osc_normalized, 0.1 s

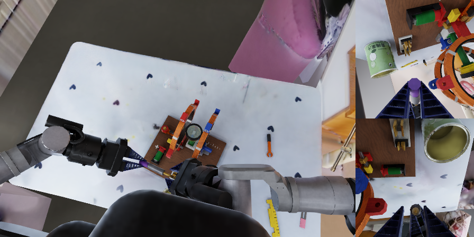R 234 34 180, 13 49 -86, -97 25 0, 30. L 257 136 141, 10 -79 -60, 94 -12 32, 16. Camera 140 -12 915, 36 8 -93, 23 -97 0

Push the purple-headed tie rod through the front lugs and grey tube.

[-0.002, 0.001, -0.002, -0.006, 0.000, 0.005, 0.42, 0.000, 0.000, 0.000, 0.000, 0.000, 0.000, 1.00]
